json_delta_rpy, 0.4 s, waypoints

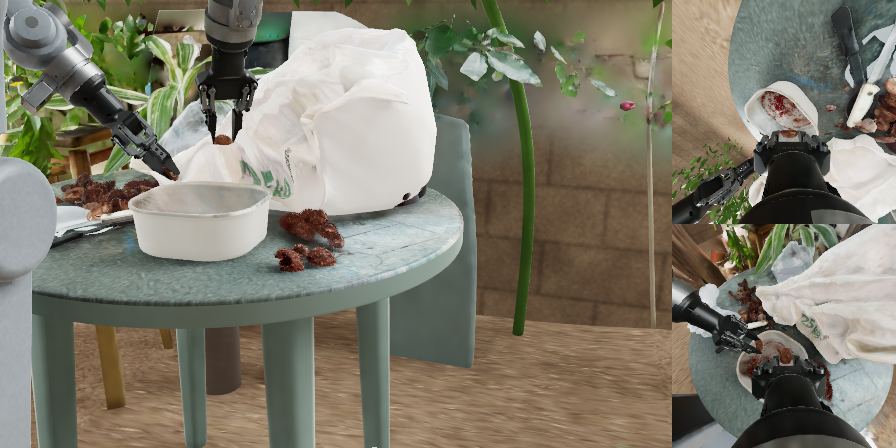R 393 -195 176, 37 29 -88, 63 -78 0, 29. L 376 -104 114, 21 -64 -74, 64 67 -39, 43. Camera -605 -702 359, 91 29 -29, 30 -95 0

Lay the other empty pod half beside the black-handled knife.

{"right": {"position": {"x": -60.1, "y": 123.5, "z": -40.8}, "rotation": {"roll": -7.1, "pitch": 8.7, "yaw": 5.9}, "grip": 0.00}, "left": {"position": {"x": -7.4, "y": 70.1, "z": -7.6}, "rotation": {"roll": 5.1, "pitch": -14.1, "yaw": -21.5}, "grip": 0.35}}
